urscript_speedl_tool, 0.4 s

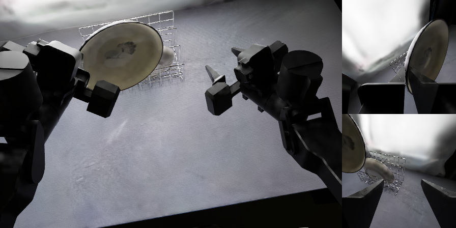R 106 538 321, -56 35 76, 80 -1 60, 66. L -169 461 281, 15 43 89, 91 30 -29, 3. Camera 757, 0 94 35, 100 0 0

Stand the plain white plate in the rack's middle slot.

speedl(in_tool([0.001, 0.000, -0.001, -0.01, 0.00, 0.00]), a=5) # right
rq_move(60) # right
speedl(in_tool([0.048, -0.021, 0.021, 0.02, 0.09, 0.35]), a=5) # left
rq_move(255) # left
